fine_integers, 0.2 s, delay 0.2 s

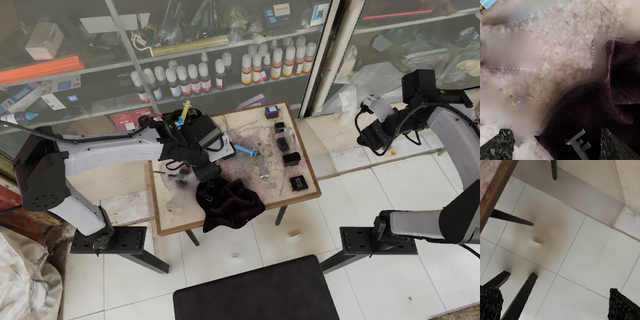R 269 -367 159, 30 24 -92, 63 -77 0, 69. L 198 91 89, 19 -30 -94, -89 -45 -4, 57. Camera -182 1 837, 48 1 -88, 0 -100 -1
26896,-36721,15867,-27858,-9960,-5566,6902,19846,9149,8852,25027,-15618,4892,5665

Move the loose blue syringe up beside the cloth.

26896,-36720,15868,-27853,-9960,-5568,6890,26240,5690,8924,16385,-22611,3722,5678
